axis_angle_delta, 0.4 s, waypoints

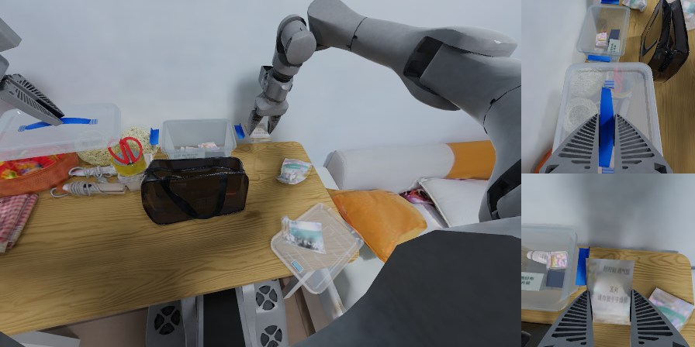R 488 -185 179, 27 6 -96, 12 -99 -3, 67. L 446 374 269, 12 -38 -92, -98 -19 -5, 23. Base. Head -15 49. Camera -115 9 633, 64 -24 -73, -21 -97 14

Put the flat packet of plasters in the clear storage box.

right position: 4.1 15.1 1.3; rotation: 0.21 -0.43 -0.88 3.9; gripper: 6.6
left position: 0.0 0.0 0.0; gripper: 1.9
head: 0.0 -0.1
